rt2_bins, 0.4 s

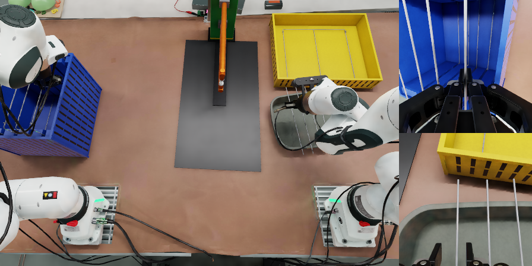R 406 -341 104, 41 4 -91, 11 -99 0, 30. L 379 599 331, 3 44 -90, -3 -90 -44, 6. Camera -48 32 1041, 33 3 -94, 0 -100 -3

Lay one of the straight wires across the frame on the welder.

0 128 128 128 128 128 128 169 128 128 179 128 128 128 255
